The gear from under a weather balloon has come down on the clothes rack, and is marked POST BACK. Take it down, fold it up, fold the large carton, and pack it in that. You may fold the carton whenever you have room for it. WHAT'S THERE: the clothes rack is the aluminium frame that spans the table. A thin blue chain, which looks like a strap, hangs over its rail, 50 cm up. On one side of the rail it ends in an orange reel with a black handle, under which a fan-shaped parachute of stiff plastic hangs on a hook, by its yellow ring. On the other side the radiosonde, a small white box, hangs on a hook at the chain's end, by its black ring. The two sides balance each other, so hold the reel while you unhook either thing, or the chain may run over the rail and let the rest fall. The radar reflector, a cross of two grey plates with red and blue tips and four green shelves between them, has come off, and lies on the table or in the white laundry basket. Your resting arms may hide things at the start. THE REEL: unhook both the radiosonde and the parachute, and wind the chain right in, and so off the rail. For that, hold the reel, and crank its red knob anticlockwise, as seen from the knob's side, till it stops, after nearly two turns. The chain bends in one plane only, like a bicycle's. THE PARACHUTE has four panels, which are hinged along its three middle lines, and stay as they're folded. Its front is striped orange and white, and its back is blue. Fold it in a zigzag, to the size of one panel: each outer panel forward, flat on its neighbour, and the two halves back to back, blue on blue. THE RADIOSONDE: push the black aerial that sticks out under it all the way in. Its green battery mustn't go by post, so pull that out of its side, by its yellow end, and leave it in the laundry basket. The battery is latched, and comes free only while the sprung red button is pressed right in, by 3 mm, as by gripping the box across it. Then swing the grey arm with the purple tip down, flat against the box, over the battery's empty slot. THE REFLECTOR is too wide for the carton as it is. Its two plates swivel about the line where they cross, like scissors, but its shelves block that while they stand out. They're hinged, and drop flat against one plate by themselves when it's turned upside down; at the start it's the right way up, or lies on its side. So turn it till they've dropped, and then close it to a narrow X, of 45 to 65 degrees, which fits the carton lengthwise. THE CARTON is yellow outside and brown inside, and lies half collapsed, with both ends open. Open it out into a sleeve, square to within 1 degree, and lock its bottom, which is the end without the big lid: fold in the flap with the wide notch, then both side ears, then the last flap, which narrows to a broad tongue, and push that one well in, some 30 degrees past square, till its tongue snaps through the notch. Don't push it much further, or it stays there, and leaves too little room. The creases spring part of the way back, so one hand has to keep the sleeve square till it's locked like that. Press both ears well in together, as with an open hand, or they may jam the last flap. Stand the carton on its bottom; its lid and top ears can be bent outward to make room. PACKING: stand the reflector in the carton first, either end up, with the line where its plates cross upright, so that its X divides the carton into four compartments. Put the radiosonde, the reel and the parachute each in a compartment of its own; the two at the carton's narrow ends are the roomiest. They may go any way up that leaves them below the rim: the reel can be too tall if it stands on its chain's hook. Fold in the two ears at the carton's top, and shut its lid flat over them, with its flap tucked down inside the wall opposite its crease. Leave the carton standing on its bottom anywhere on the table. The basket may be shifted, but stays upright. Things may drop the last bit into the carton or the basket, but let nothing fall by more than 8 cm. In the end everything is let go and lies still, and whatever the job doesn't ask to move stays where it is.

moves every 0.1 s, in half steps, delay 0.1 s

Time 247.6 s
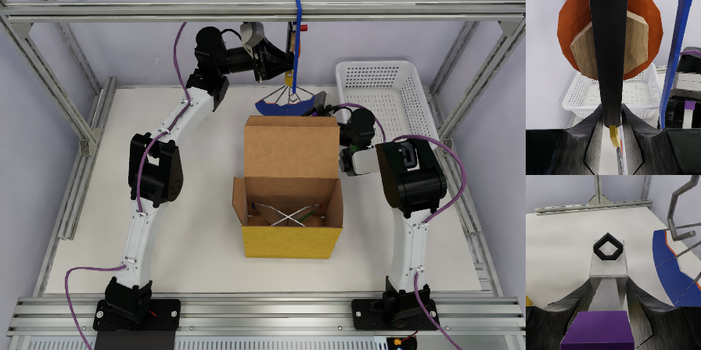C559 R510695404403491521521501598034 L520656428599489511512513402018

R455538513 L498540508487502504490
R462536516 L497544510487502504490
R467536517 L497544510487502504490
R469536513 L497544510487502504490
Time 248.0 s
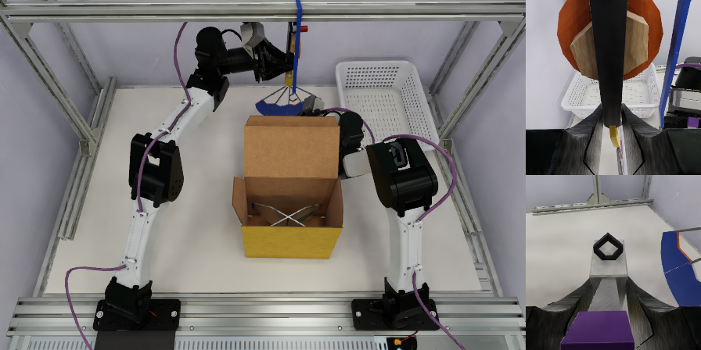C559 R505698405403491522522501598034 L520657428599489510511513401018

R475536509 L497542510487502504490
R477536510 L496544512485502503490
R479538510 L496546512484502505490
R479540510 L496548512484502505490
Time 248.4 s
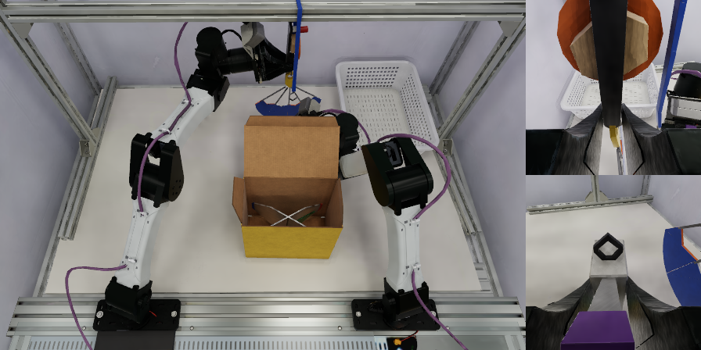C559 R503701405403492523523502597034 L520657428599489509511513401018

R480534508 L494550511484502505490
R481524506 L494550511484500505490
R482516504 L494550512484500505490
R482512504505496503490 L494550512484500505490
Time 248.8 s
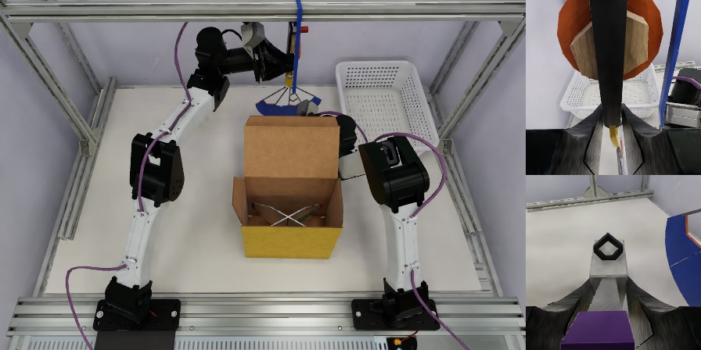C559 R503704406403493524523504597034 L520657428599489509510513401018

R483512502505496503490 L494550512484500505490
R483512502505496503490 L494550512484500505490
R483514502 L494550512484500505490
R484516501 L494548512484500505490
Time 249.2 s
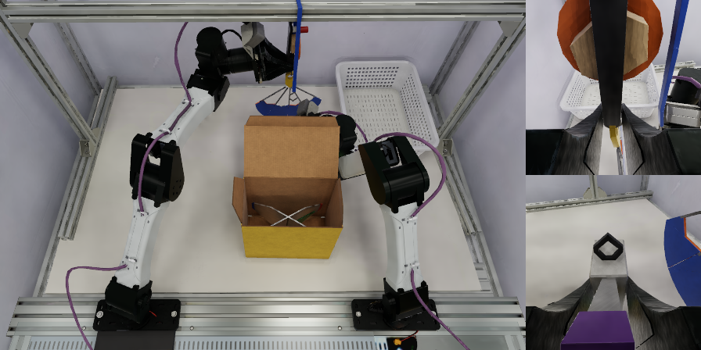C559 R503703406403492524523503597034 L520657428599489509510513401018

R484516501 L494544511484500505490
R484516501 L496534507487500504490
R484514501 L496512503493500501490
R484514501
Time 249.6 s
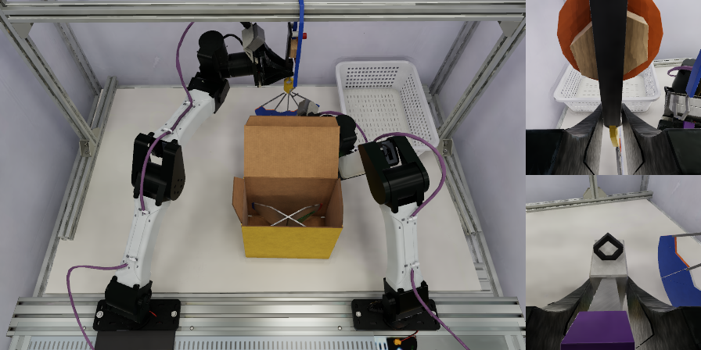C559 R503704406403492524523502597034 L520663430599492509510507401018

R487514500
R488510501
R488506501
R488506501
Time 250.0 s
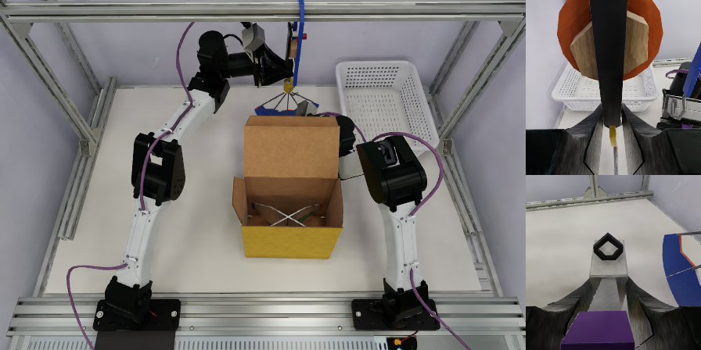C559 R502705406403492523523502597034 L520664430599492509509505401018

R489508499
R489508499
R489508499
R489508499 L498496499
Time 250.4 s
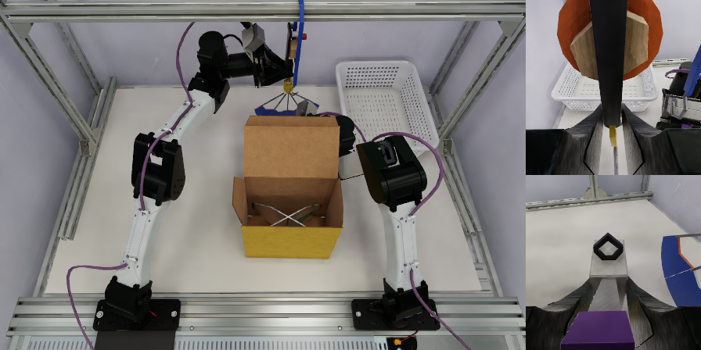C559 R502704406403492523523502597034 L520664430599492509510505401018

R489508499 L500494500
R491508500 L501494498
R494506499 L501494498
L501494498
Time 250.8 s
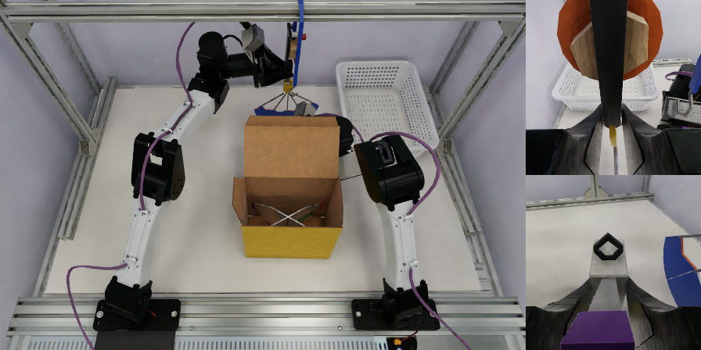C559 R501706406403491522522501597034 L520664430599492509510505401018

L501494498
L501494498
L501494498
L501494498
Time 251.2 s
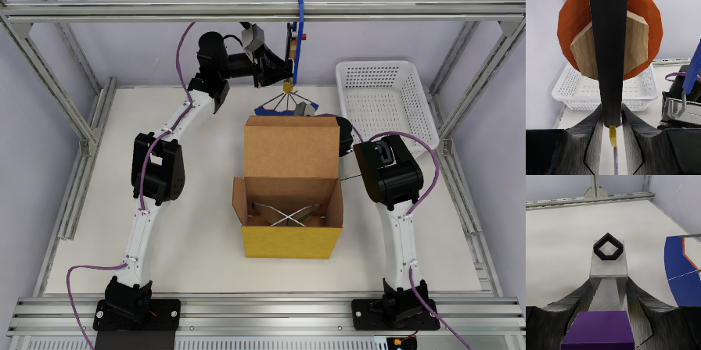C559 R501706407403491522522501598034 L520664430599492509510505401018

L501492498
L501494498
L501494498
L501494498
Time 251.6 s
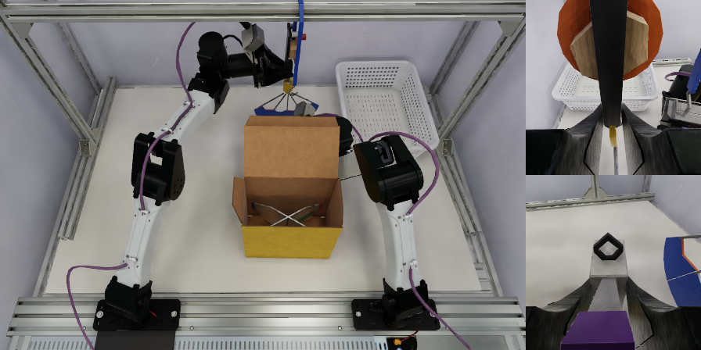C559 R501705407403491522522501598034 L520664430599492509510505401018

R501510498 L500498500500500500490
R501518498 L500504500499500502490
R501526498 L500510500496502503490
R501532498 L499514502494502503490
R501530498 L499520502494504503490
R501532498 L498524504491504504490
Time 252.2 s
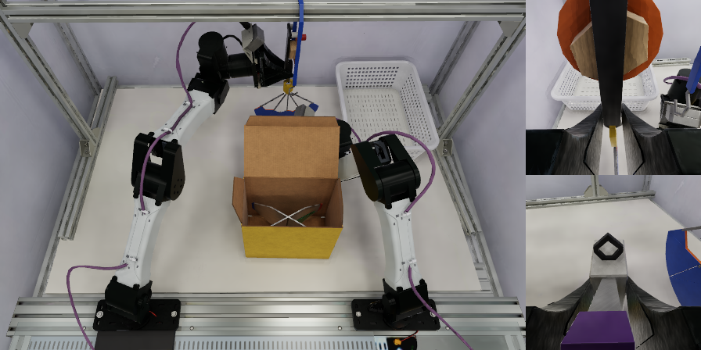C559 R501708407403490522522501598034 L519664430599492509509505401018

R501540498 L500526504491504504490
R501546498495500497490 L500524504491502504490
R502550496493500496490 L500520504492502503490
R502550496491500495490 L501514503494502503490
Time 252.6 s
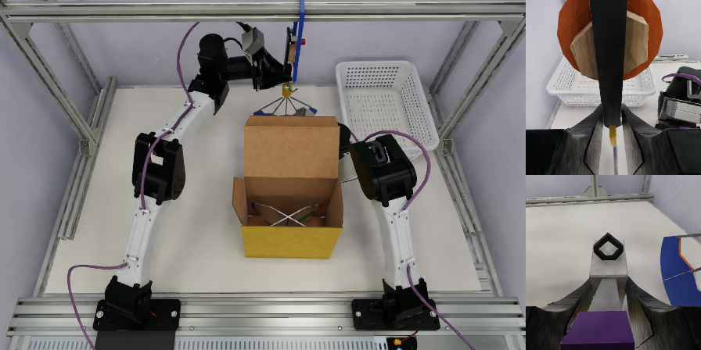C559 R500710407403488521522498598034 L519668430600494508508502400018

R502546496491500495490 L501512503495504502490
R502546496491500495490 L501512503494504503490
R503548495491500495490 L501510503495504502490
R503548495491500495490 L501506503495502502490
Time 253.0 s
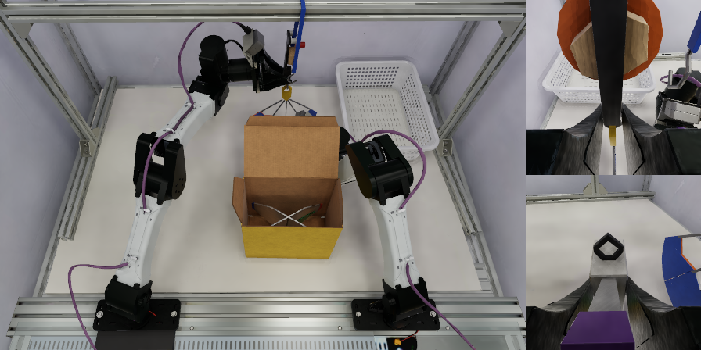C559 R500713407403488521522498598034 L519671430600495507507500400018

R503542495491500495490
R505538496489500494490
R505534496489500494490
R505532496489500494490
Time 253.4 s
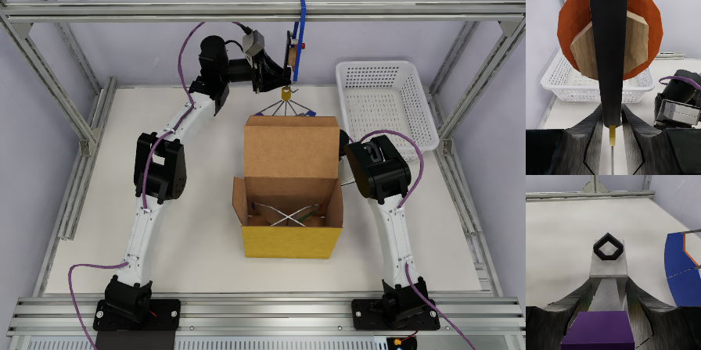C559 R500715407403488521522497598034 L519671430600495506506499400018

R503532495489500494490
R503532495489500494490
R505532496489500494490
R505532496489500494490
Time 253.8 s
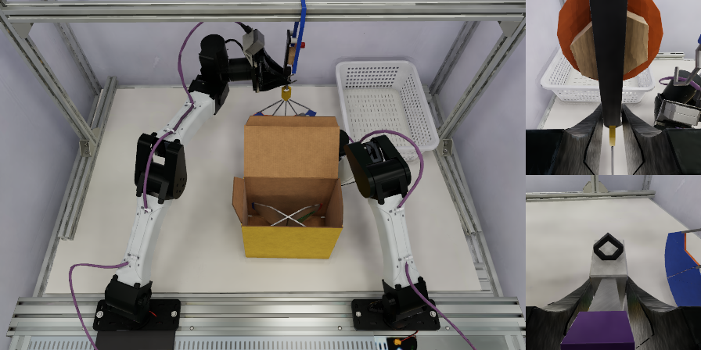C559 R500715407403488521522497598034 L519671431600496506506498400018

R505532496489500494490
R503532495489500494490
R503532495489500494490
R503532495489500494490
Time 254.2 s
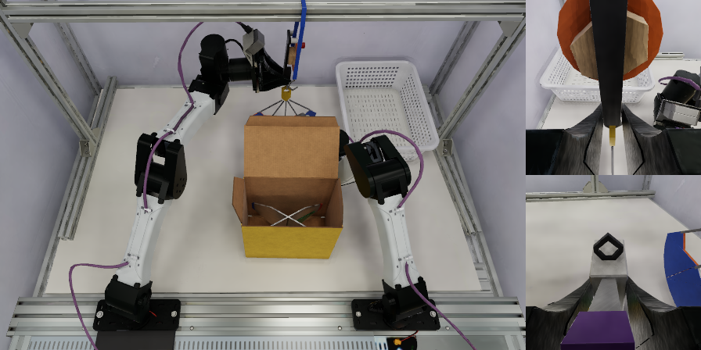C559 R500715407403488521522497598034 L519671431600496506506497400018

R505532496489500494490
R505532496489500494490
R503530495489500494490
R503528495488500496490
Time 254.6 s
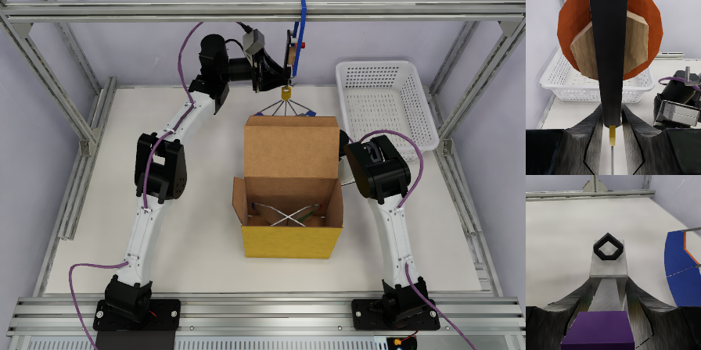C559 R500715407403488521522497598034 L519671431600496506506497400018

R503526495488500496490
R503526495488500496490
R503526495490500497490
R503526495490500497490
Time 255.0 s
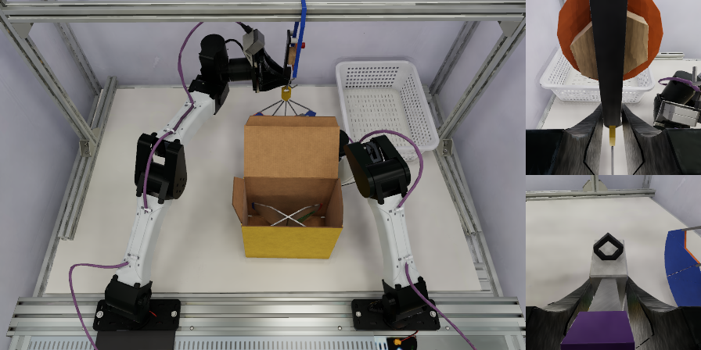C559 R500715407403488521522497598034 L519671431600496506506497400018

R505526496490500497490
R502522496490500497490
R504520497491500495490
R504518497493500496490
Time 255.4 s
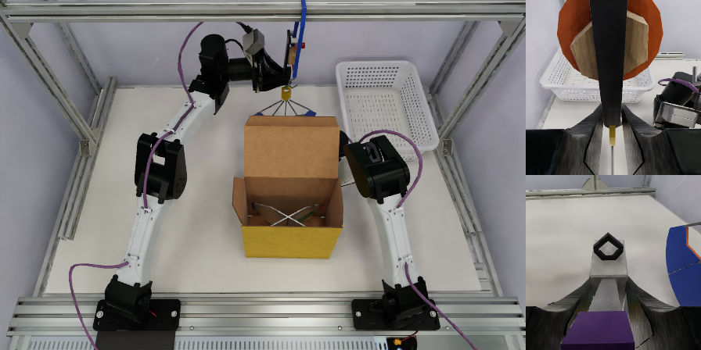C559 R500716407403489521522498598034 L519671431600496506506497400018

R504518497493500496490
R502524496490500497490
R502530496490500497490
R502532496490500497490
R504536497493500496490
R504534497495500497490
R504530497
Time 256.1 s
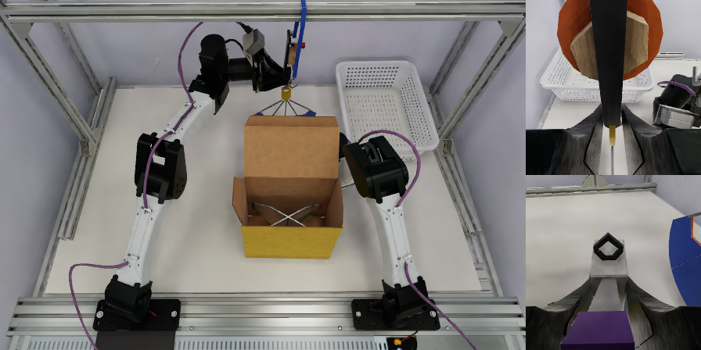C559 R500719407403490522522499598034 L519671431600496506506497400018

R504522497
R504520497
R503522499492502498490
R503522499492502498490
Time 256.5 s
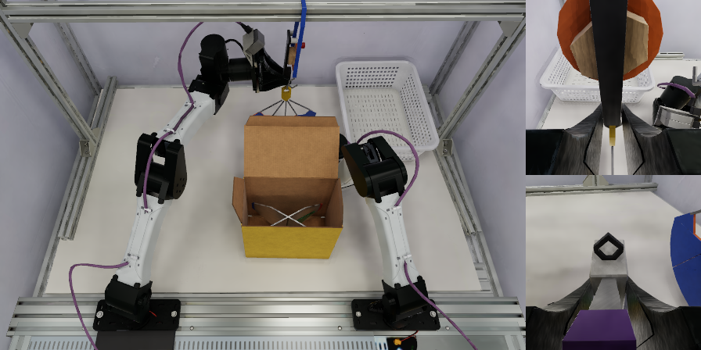C559 R500720406403489521521498598034 L519671431600496506506497400018

R503520499492502498490
R503522499493502496490
R503522499493502496490
R503522499492502498490
R503522499492502498490
R503522499492502498490
R503520499492502498490
R503522499493502496490
R503520499493502496490
R503520499492502498490
R503522499492502498490
R503520499492502498490
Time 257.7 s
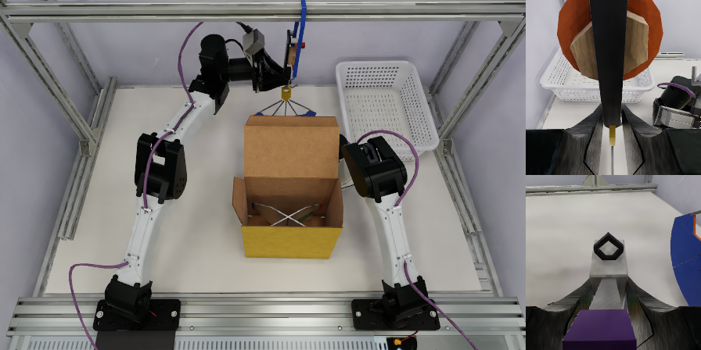C559 R500720406403489521521498598034 L519671431600496506506497400018

R503520499492502498490
R503522499492502498490
R503520499493502496490
R503520499493502496490
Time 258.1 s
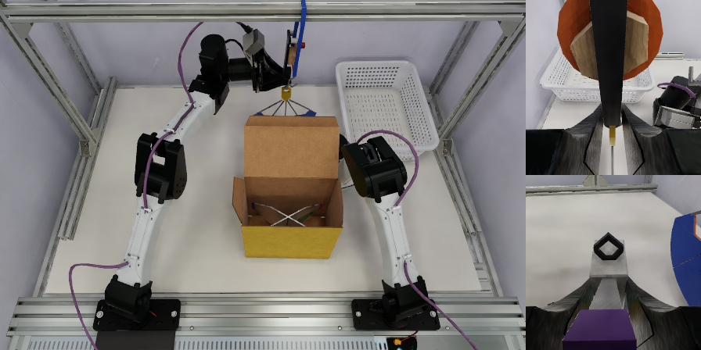C559 R500720406403489521521498598034 L519671431600496506506497400018

R503522499490502497490
R503522499490502497490
R503522499490502497490
R503520499490502497490
R503520499490502497490
R503526499490502497490
R503532499490502497490
R503534499490502497490
R503534499490502497490
R503534499491502495490
R503534499489502494490
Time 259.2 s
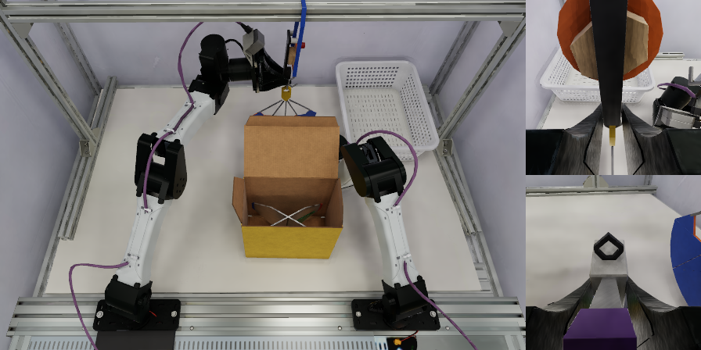C559 R500720406403488521521497598034 L519671431600496506506497400018

R503534499489502494490
R503534499489502494490
R503534499489502494490
R503534499489502494490
R503534499489502494490
R503520499489502494490
R500506500489502494490
R500506500489502494490
R500504500491502495490
R500504500491502495490
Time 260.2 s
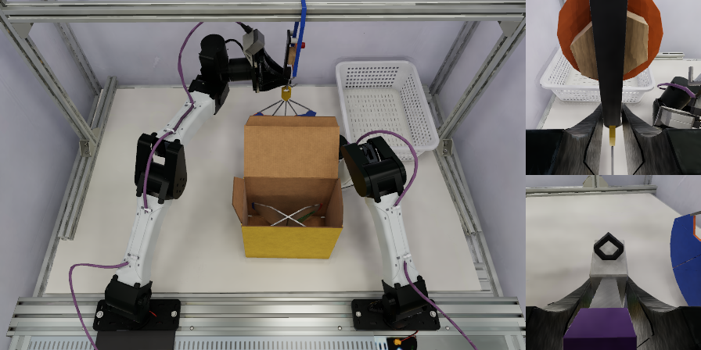C559 R500720407403488521522498598034 L519671431600496506506497400018

R501504498493500496490
R501504498493500496490
R501504498493500496490
R501504498493500496490
R501504498493500496490
R501504498493500496521
R501504498493500496521
R501504498493500496520
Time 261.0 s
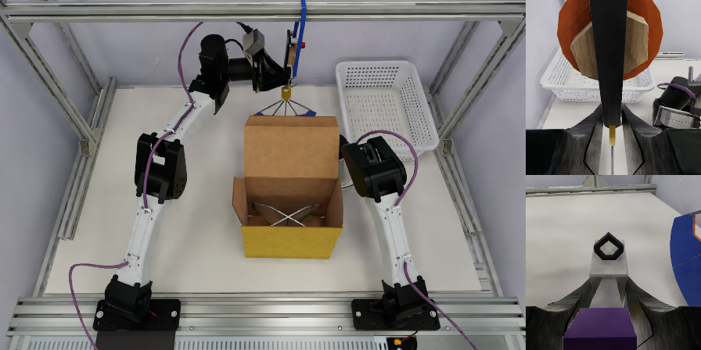C559 R500721407403489522522500598043 L519671431600496506506497400018

R502494496
R501482498
R501478498508500502500
R500474500510500503500
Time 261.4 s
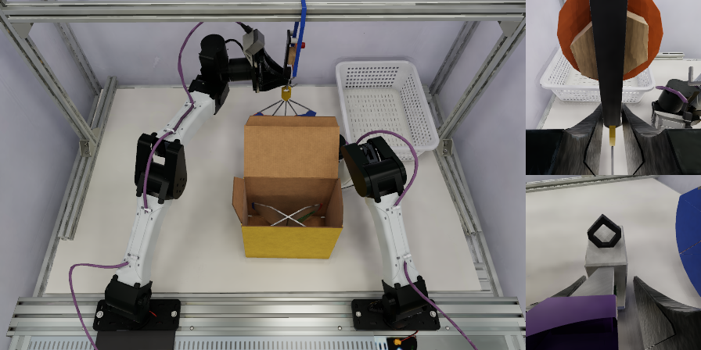C559 R500724406403493522522505597054 L519671431600496506506497400018

R500472500510500503500
R500470500512500504500
R500470500512500504500
R500468500512500504500
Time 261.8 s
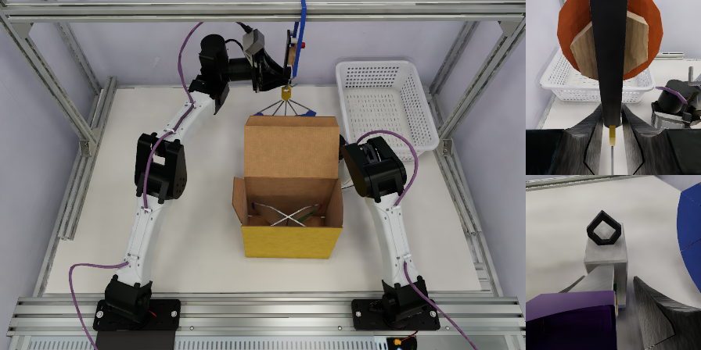C559 R500725406403494522522506597054 L519671431600496506506497400018

R500468500511500506500
R500468500511500506500
R499468502511500506500
R499466502511500506500
R499466502512500504500
R499466502512500504500
R499466502511500506500
R500466500512500506500
R499466502512500506500
R499466502513500505500
R499466502513500505500
R499466502512500506500
R499466502512500506500
R499466502512500506500
R499466502513500505500
R499466502513500505500
R499466502512500506500
R499466502512500506500
R499466502512500506500
R499466502513500505500
R499466502513500505500
R499466502512500506500
R499466502511500506500
R510460498511500506500
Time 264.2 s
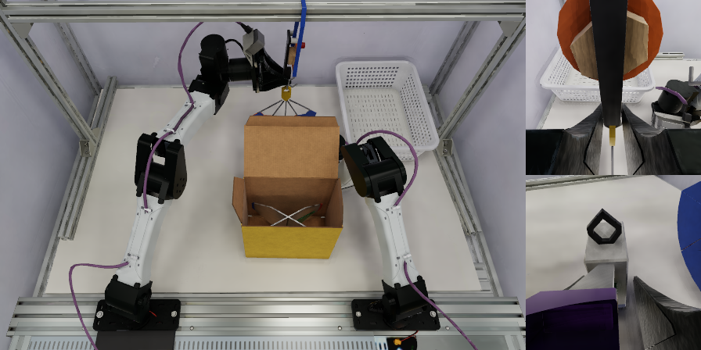C559 R500725406403494522522506597054 L519671431600496506506497400018

R522454496511500506500
R528434494511500506500
R530408498513500505500
R528378503515500506500
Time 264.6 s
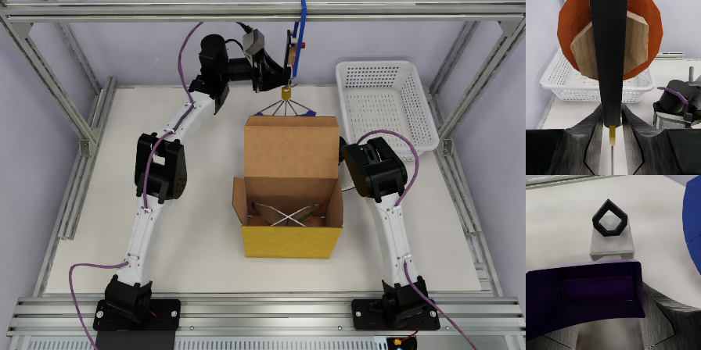C559 R502725404403495523522508597054 L519671431600496506506497400018

R524364506515500506500
R530358502512498504500
R539362498505498503500
R555374497494500503500
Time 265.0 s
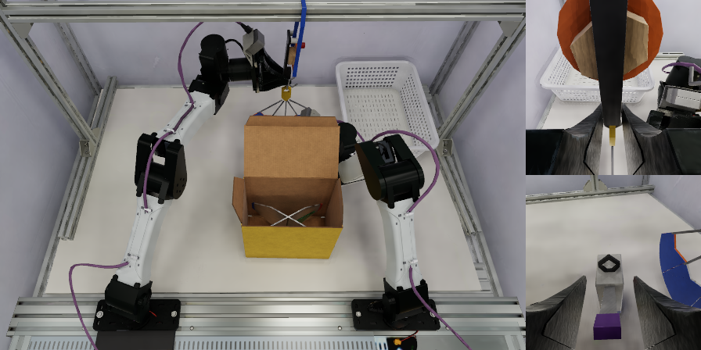C559 R505708405403492523522501597054 L519671431600496506506497400018

R568382499482502504500
R581414504458506507500
R589444506438510511500
R590460508422512516500
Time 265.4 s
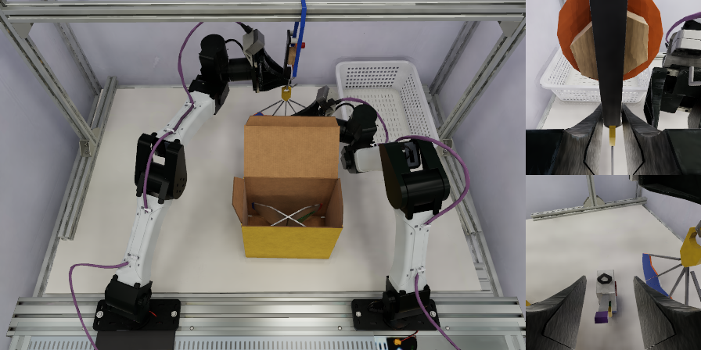C559 R515692407404492526525509596054 L519671431600496506506497400018

R588466509413514520500
R578444518412514526500
R569416527415514530500
R563388548421512536500
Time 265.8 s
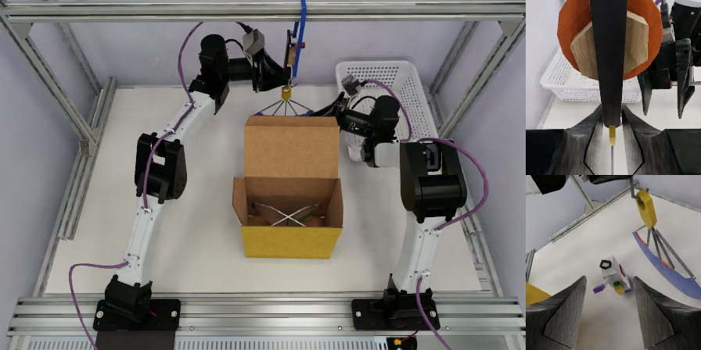C559 R528690410407497538532549581054 L519671431600496506506497400018

R559368564427510537500
R551370571426510538500
R543390569422508538500
R509408561418514541500
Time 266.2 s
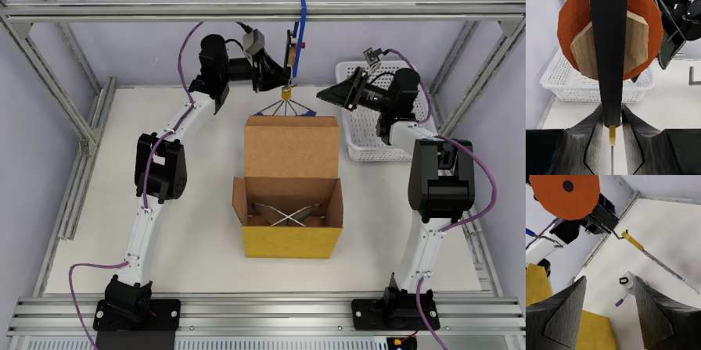C559 R536672420410496544526577558054 L519671431600496506506497400018

R484420557416522544500
R461420545421532552500
R446408539430540556500
R461418527456534542500
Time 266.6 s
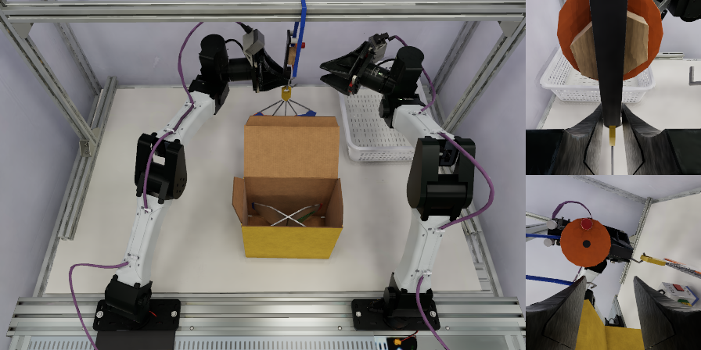C559 R535663428416499554513597522054 L519671431600496506506497400018

R485422515478526529500
R509428505498518517500
R517438502506512510500
R515448497510508507500
